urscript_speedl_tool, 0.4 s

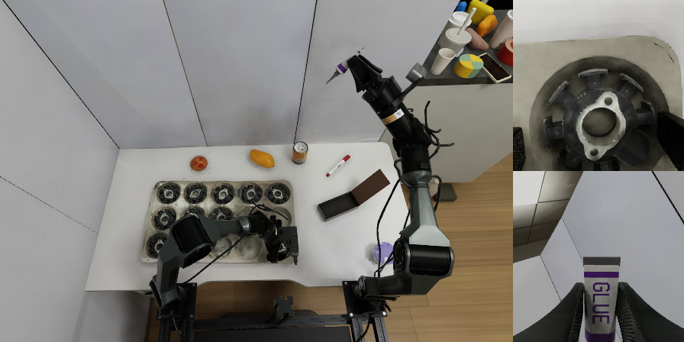R 207 429 521, -62 -50 61, 41 45 79, 24. L 54 1043 288, 27 96 0, -1 0 -100, 93. Camera 1082, -2 87 50, 100 3 0

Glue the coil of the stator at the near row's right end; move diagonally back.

speedl(in_tool([0.000, 0.000, 0.000, 0.00, 0.00, 0.00]), a=5) # right
rq_move(229) # right
speedl(in_tool([0.001, 0.001, 0.023, 0.00, 0.00, 0.00]), a=5) # left
rq_move(17) # left
